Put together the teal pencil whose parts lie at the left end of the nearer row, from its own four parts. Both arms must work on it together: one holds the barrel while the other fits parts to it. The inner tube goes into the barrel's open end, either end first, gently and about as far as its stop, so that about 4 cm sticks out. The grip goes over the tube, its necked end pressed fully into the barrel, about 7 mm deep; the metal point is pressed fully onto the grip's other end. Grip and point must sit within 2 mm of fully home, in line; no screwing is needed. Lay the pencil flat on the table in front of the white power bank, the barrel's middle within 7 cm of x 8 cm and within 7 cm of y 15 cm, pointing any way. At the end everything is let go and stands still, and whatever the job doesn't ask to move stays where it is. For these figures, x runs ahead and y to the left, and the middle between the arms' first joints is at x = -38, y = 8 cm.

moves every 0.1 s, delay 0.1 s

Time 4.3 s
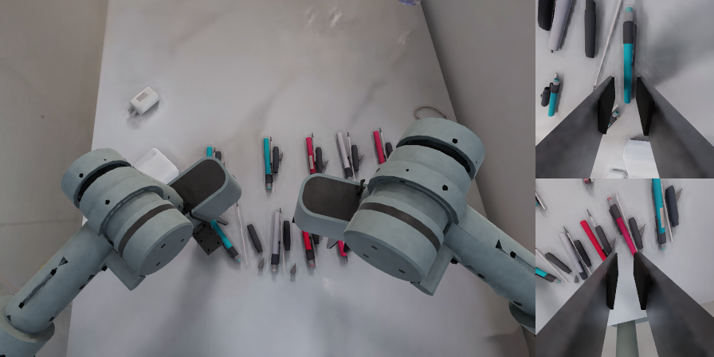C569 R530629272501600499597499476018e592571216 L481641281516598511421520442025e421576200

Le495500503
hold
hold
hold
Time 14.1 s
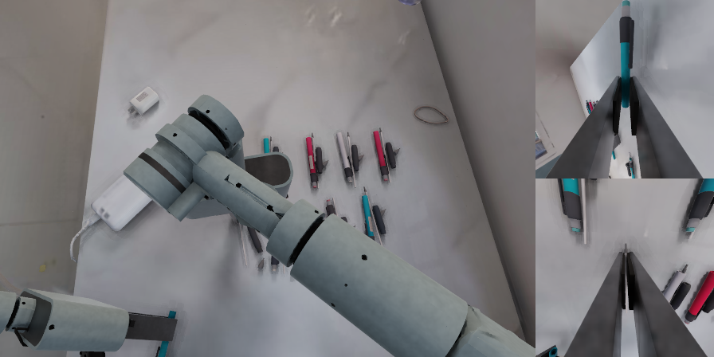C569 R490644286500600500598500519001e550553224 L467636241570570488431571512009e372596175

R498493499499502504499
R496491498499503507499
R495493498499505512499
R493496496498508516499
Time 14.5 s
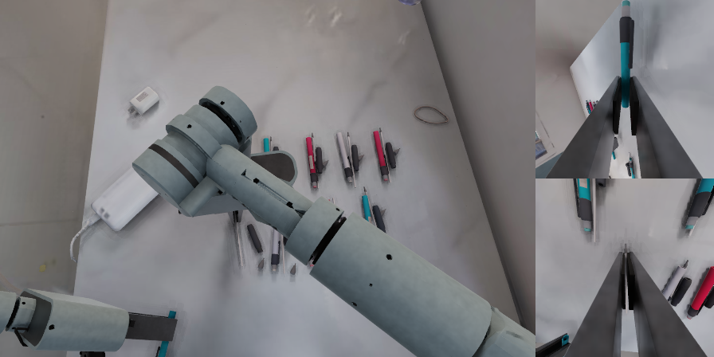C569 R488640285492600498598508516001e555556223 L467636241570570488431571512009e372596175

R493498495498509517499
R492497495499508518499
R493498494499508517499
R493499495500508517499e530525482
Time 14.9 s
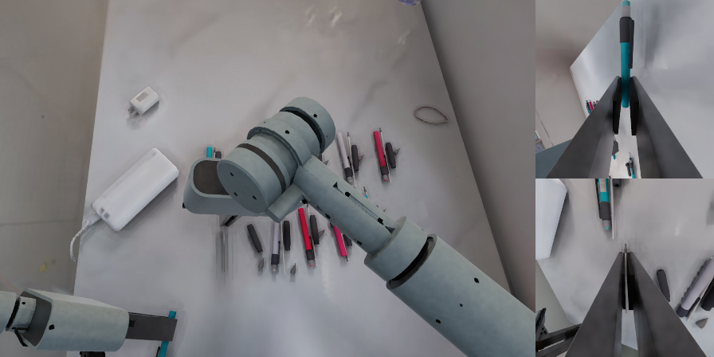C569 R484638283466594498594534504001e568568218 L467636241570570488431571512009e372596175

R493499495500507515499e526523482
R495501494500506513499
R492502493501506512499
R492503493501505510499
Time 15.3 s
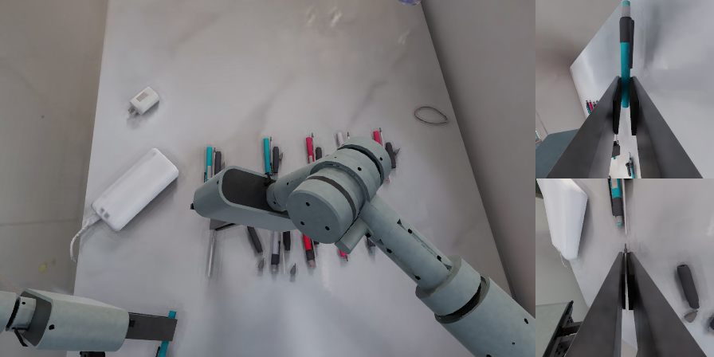C569 R480638281445584503583555494001e577578210 L467636241570570488431571512009e372596175

R492503494501505510499
R492502494501505510499
R492502494500504508499
R492502496500503506499
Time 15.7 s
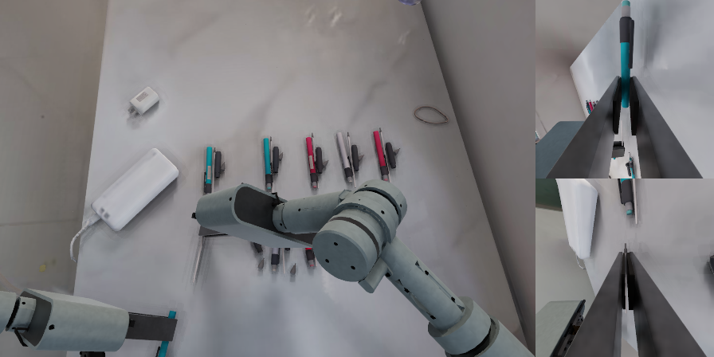C569 R476638279434574509574567489001e580585201 L467636241570570488431571512009e372596175

R493501498501501504499
R493501499
R493500501
R493499501
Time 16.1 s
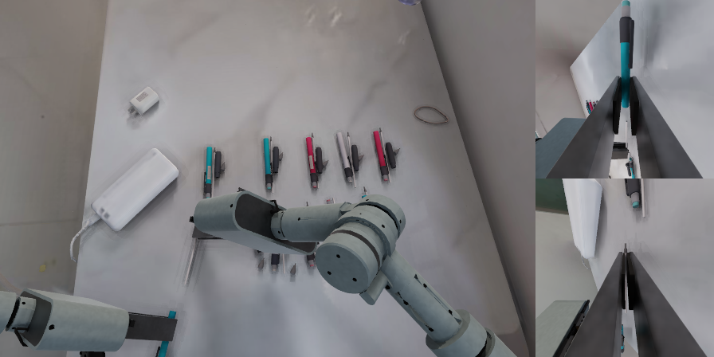C569 R474639278430571511570570488001e579587198 L467636241570570488431571512009e372596175

R494500499
R496500497
R498499492
R500498489e509504495
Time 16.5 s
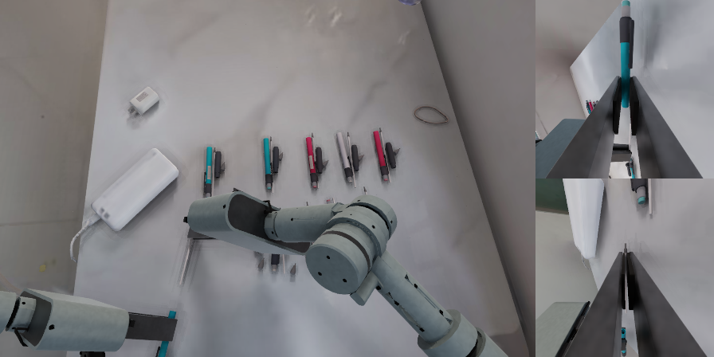C569 R472638278430571511570570488001e578588198 L467636241570570488431571512009e372596175

R501499489e510504495
R503501489
R502500492
R501500494
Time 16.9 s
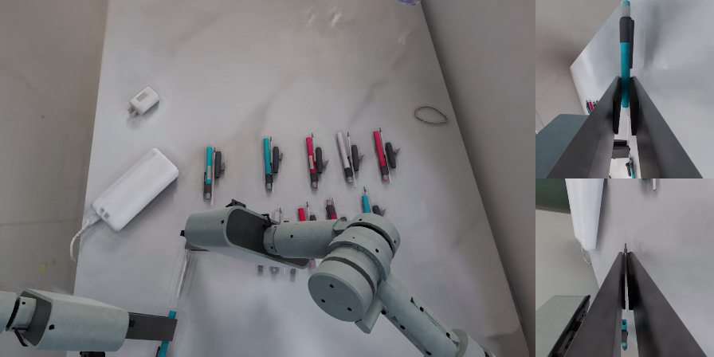C569 R472638273430571511570571488001e581589196 L467636241570570488431571512009e372596175

R500499496
R500500498
hold
hold
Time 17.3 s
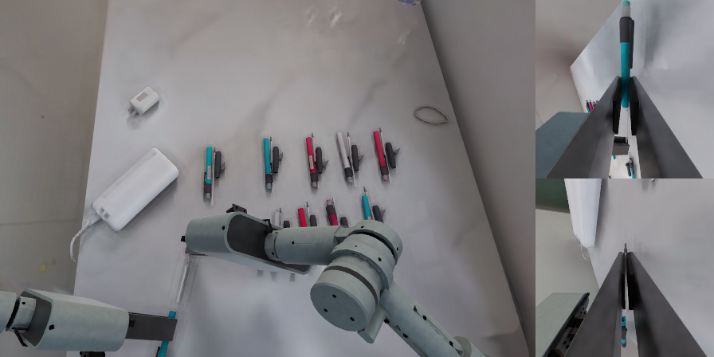C569 R472638272430571511570571488001e581590195 L467636241570570488431571512009e372596175

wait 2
R498499499
R496498499
R496499499
R497499499
R499499498
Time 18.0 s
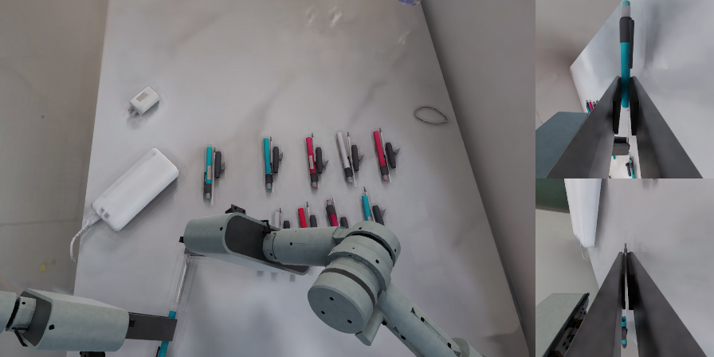C569 R472638272431571511570570488001e581590195 L467636241570570488431571512009e372596175

R500499498
R501500498
R502499498
R502499499
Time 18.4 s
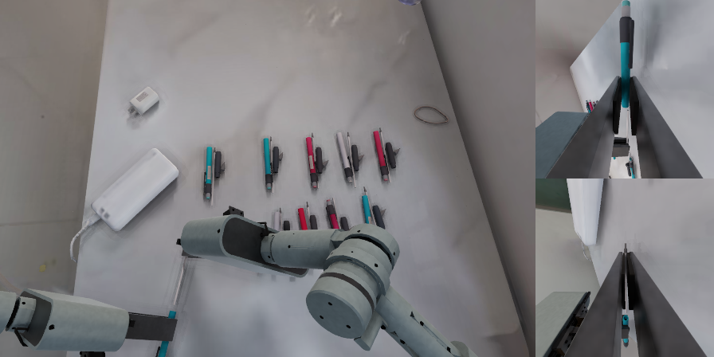C569 R471637271430571511570571488001e581590194 L467636241570570488431571512009e372596175

R501500499
hold
R501500500
R501500500
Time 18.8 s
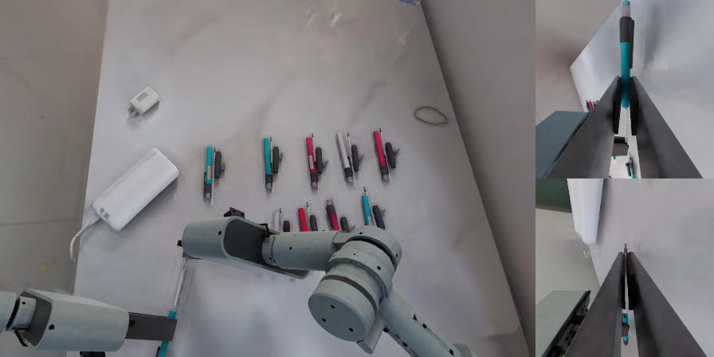C569 R471637270430571511570571488001e581590194 L467636241570570488431571512009e372596175

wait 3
R500499499
R499499498
hold
R499499498
R499499498
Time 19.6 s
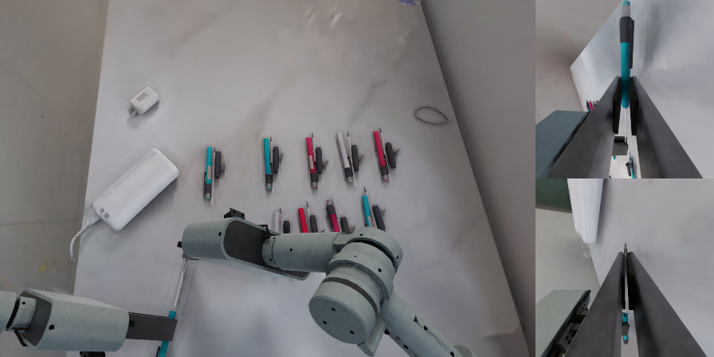C569 R471636270430571511570571488001e581591194 L467636241570570488431571512009e372596175

R500500498
R500500497
R499500497
R499500498
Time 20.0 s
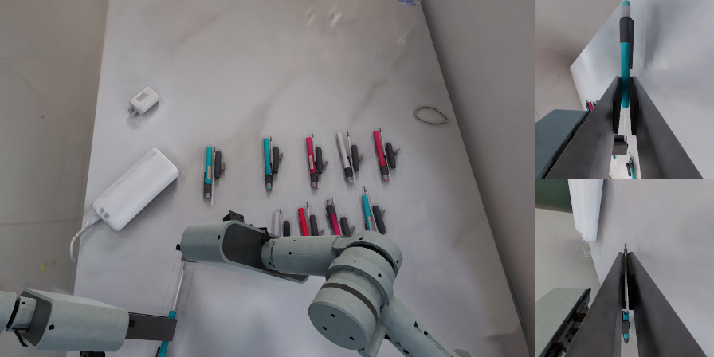C569 R471636269430571511570571488001e582591193 L467636241570570488431571512009e372596175

R500500498
R500500497
hold
hold
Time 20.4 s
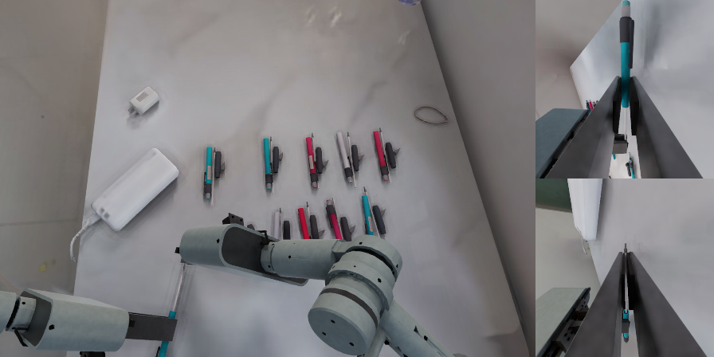C569 R471636268430571511570571488001e582591192 L467636241570570488431571512009e372596175

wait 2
R499500496
R498500492
R497500484
R496500478
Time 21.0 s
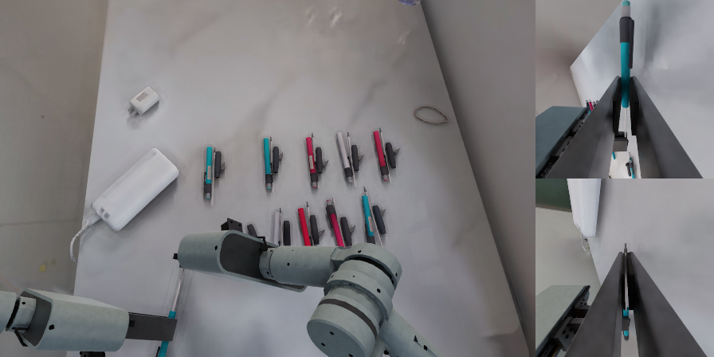C569 R470636265430571511570571488001e582593191 L467636241570570488431571512009e372596175

R495500476
R496501477
R497501481
R497500486
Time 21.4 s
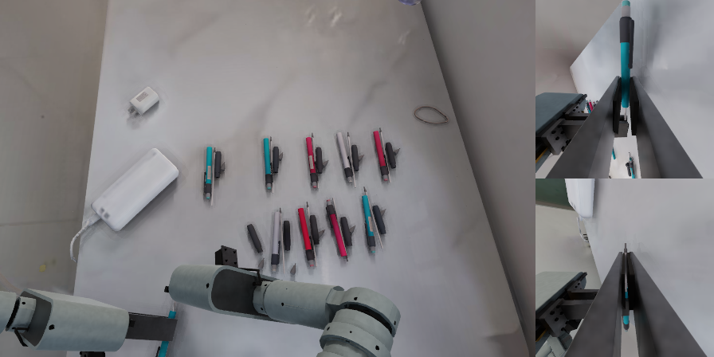C569 R469636256430571511570571488001e583596185 L467636241570570488431571512009e372596175

R498500492
R499500496
hold
hold
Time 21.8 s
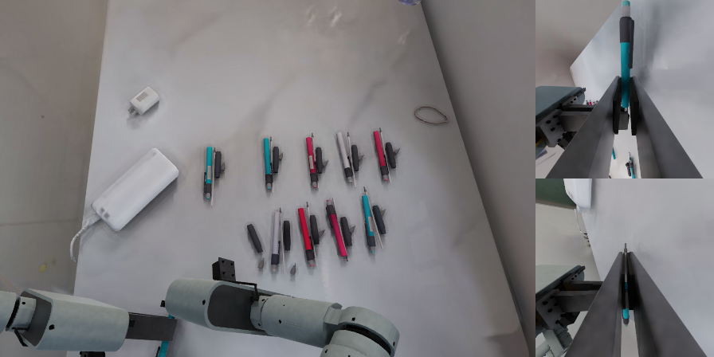C569 R468636253430571511570571488001e583597182 L468636241570570488431571512009e372596175

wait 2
R500500499
R500500498
R500500497
R499500497
R499501498
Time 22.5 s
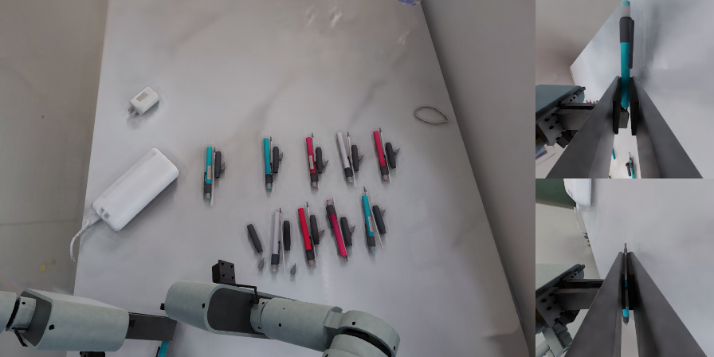C569 R468636252430571511570571488001e583597181 L468636241570570488431571512009e372596175

R500500498
R500500497
R499500498
R499500498
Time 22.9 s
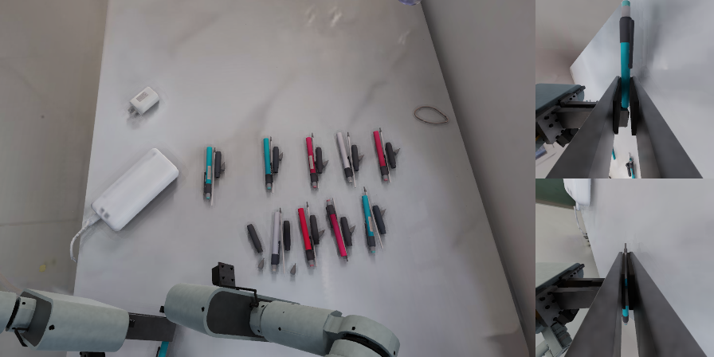C569 R468636251430571512570571488001e583597181 L468636241570570487431571512009e372596175

R500500500
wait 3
R500500500500500500514
R500500500500500500507
R501499500500500500509
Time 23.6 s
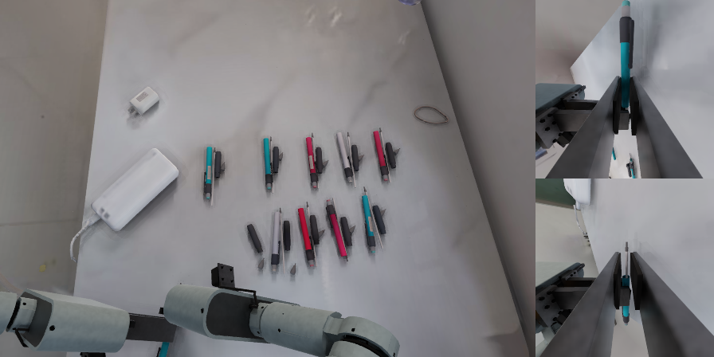C569 R468636251430571511570571488009e583598181 L468636241570570487431571512009e372596175

R502498500500500500511
R505496500500501499508
R507493501499502499505
R510493505496510495500
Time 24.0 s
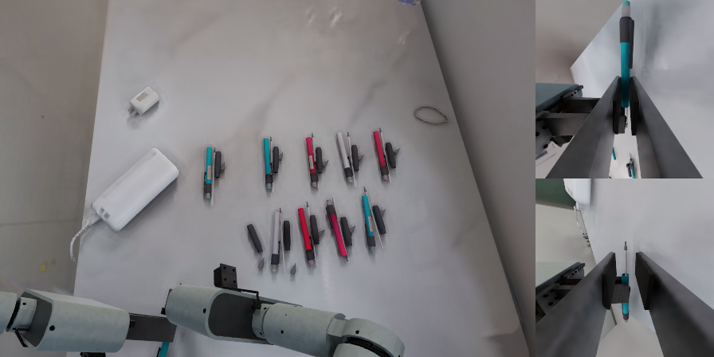C569 R469635251431571512570570487023e583598181 L468636241570570487431571512009e372596175

R513493509493517490500
R512493513488524488500
R512495516483531487500
R510493516480533490500
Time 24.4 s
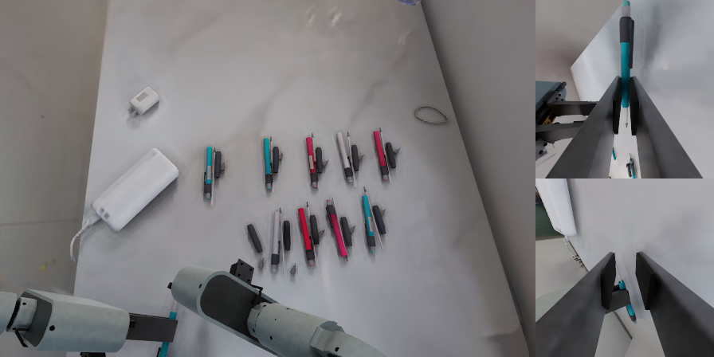C569 R476634255450584518572553454024e575597182 L468636241570570487431571512009e372596175

R509493517479534494500e470481527
R510493517479535497500e481481528
R513494518480536498500
R511496517485539499500
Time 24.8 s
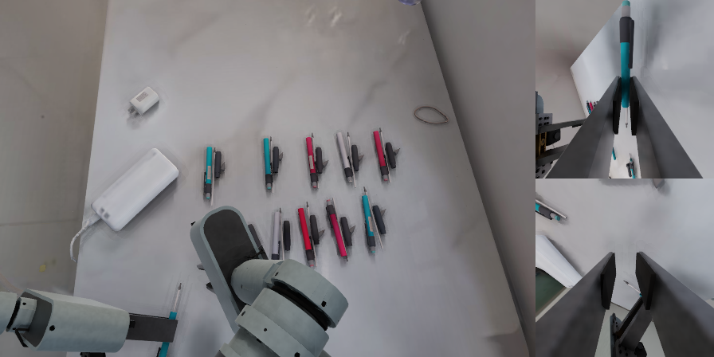C569 R482632262467594511537523410024e561590191 L468636241570570487431571512009e372596175

R510498517490542497500e487491509
R512499515492543494500e490488513
R515500516494544491500
R512500515492544492500
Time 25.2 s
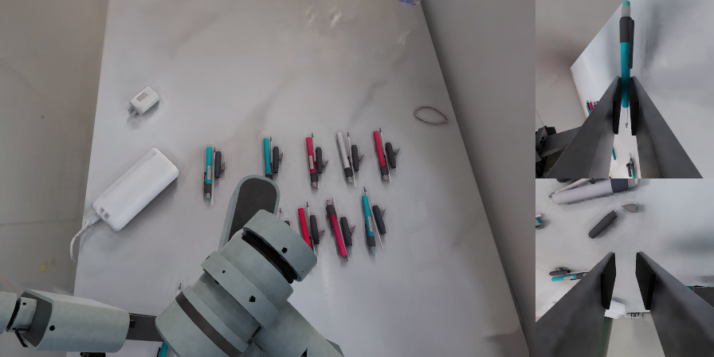C569 R488632269483598513473508404024e552585195 L468636241570570487431571512009e372596175

R509499515491543494500e484474525
R510500515491542496500e499472533
R513501516491539497500
R509503511493527498500
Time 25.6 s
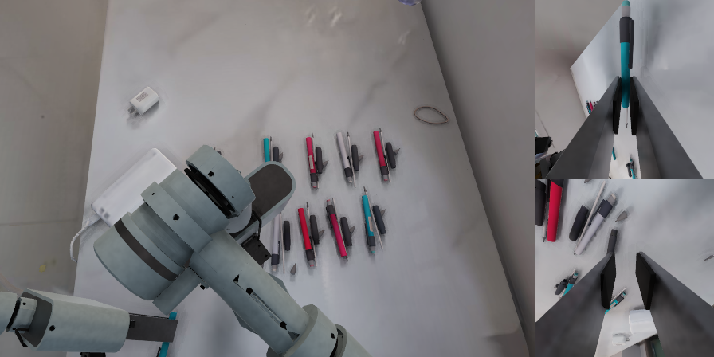C569 R492633275498600505419501442024e545575204 L468636241570570487431571512009e372596175

R505506507496516499500e507487516
R502505504498507500500e511493512
R503503502
R502502500
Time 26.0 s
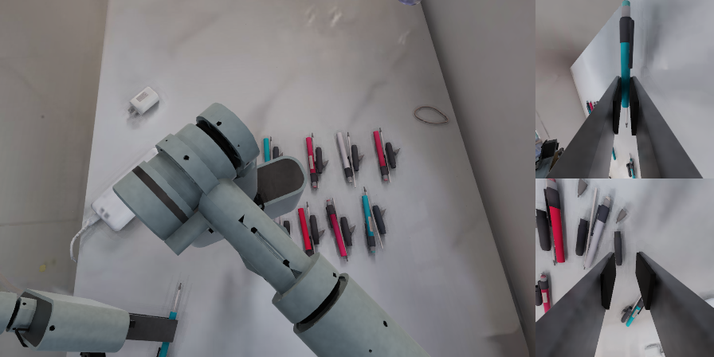C569 R494635278500600498408499461024e547569210 L468636241570570487431571512009e372596175

Re505500502
Re505500502
hold
hold
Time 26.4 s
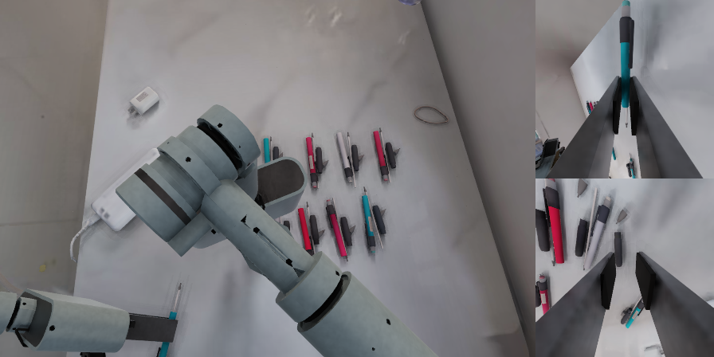C569 R494635277500600498408499460024e548569211 L468636241570570487431571512009e372596175

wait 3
R502503500
R503506500
R503507499
R504508499e518500508
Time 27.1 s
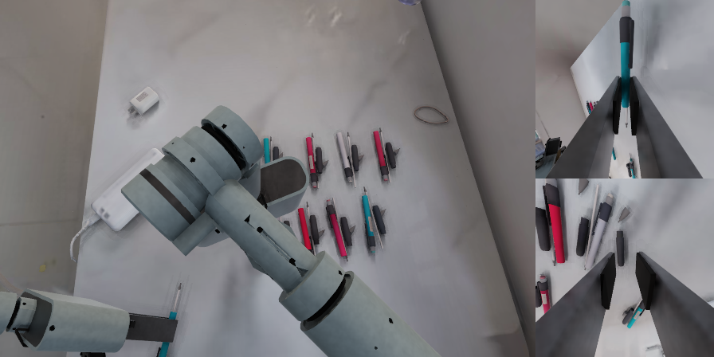C569 R495636278500600499408499460024e549569211 L468636241570570487431571512009e372596175

R503507499e521498511
R506506501
R503504501
R501503500
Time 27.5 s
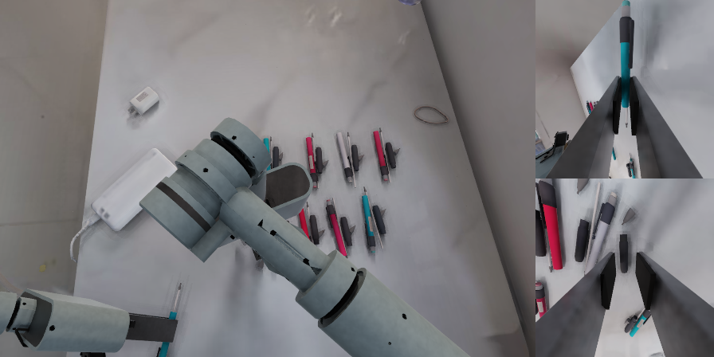C569 R496639278500600499408499460024e554569214 L468636241570570487431571512009e372596175

Re509497506
Re509497506
R502500501
hold
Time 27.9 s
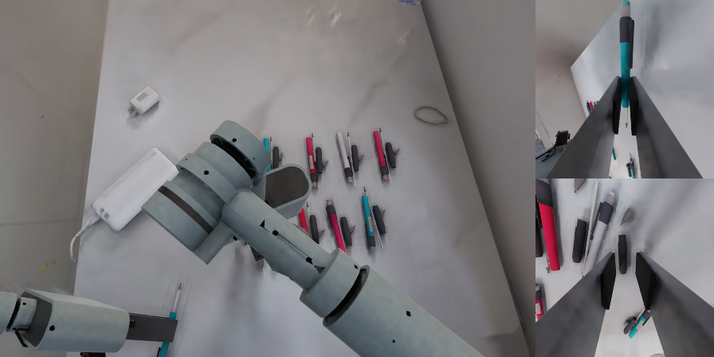C569 R496640277500600498408499460024e556568215 L468636241570570487431571512009e372596175

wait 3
R500501499
R500501499
hold
R500502499e510496506
R500503498e512495508
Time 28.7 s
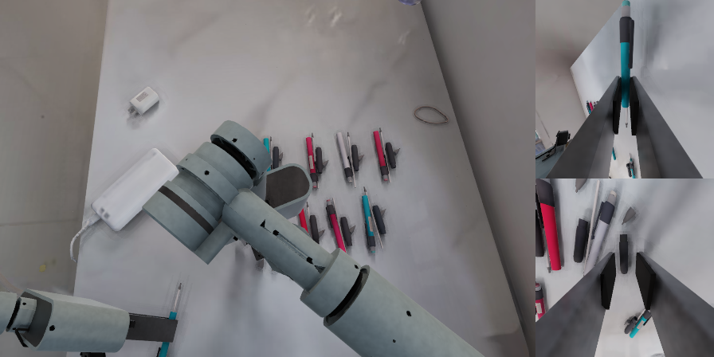C569 R496640277500600498408499460024e556568215 L468636241570570487431571512009e372596175

R503501500
R501501500
R500502499
R500502499
